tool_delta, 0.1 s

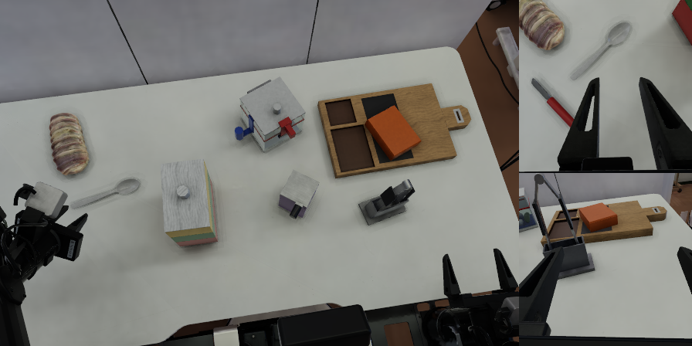R 390 786 106, -10 -1 99, 99 11 10, 97. L -331 736 176, 15 74 66, 93 13 -35, 35. Camera 922, 0 95 33, 100 0 0

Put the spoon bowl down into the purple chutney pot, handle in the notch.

L494491526489491514499
